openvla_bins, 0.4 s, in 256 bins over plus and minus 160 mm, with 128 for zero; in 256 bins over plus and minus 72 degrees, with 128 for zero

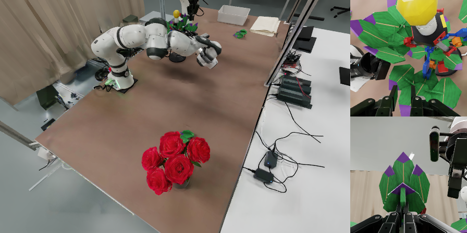R 79 -657 1221, -61 -79 4, 73 -55 40, 7. L 128 -761 1248, -9 91 40, -48 -39 79, 24. Camera 866, -3 -60 -80

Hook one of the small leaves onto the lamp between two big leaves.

128 128 128 128 128 128 1 128 128 128 128 128 128 70
